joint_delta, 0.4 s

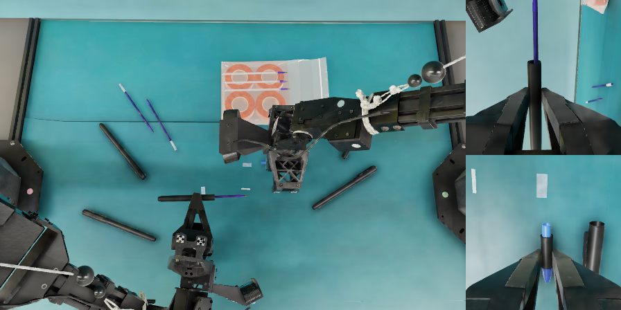R joints -10 17 24 3 42 -15, 68 -71 13, 0 13 -99, 100 3 1, 6. L joints -31 43 6 71 106 -49, -30 63 104, 99 -12 1, 2 3 -100, 8. Camera -167 7 801, 30 0 -95, 1 -100 0

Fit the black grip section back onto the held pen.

R531408497489591538494 L500500500500500500492
